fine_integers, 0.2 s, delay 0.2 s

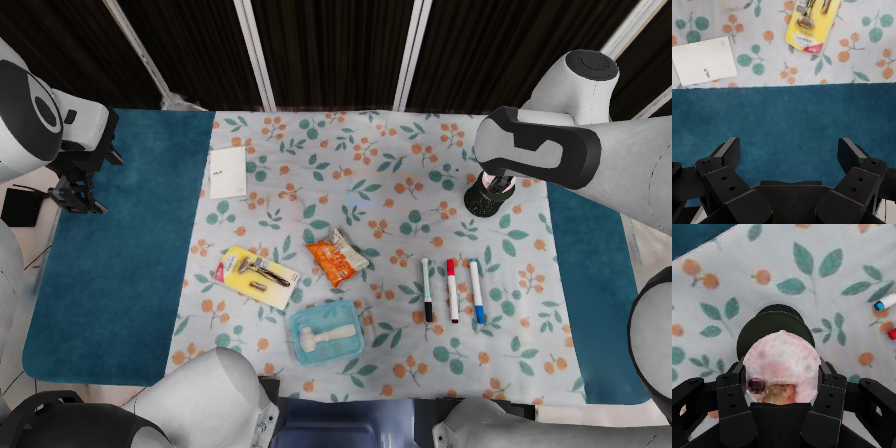R 518 -261 140, -1 0 -100, -91 42 1, 54. L 348 463 300, -4 0 -100, -100 -2 4, 85. Camera 98 36 890, 35 5 -94, 11 -99 -2
51800,-26087,14017,16965,-26418,-102,5356,34789,46309,29996,22241,-21743,-389,8494

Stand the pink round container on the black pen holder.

52358,-26885,12853,17066,-26433,-46,1321,34791,46308,29997,22243,-21748,-386,8500
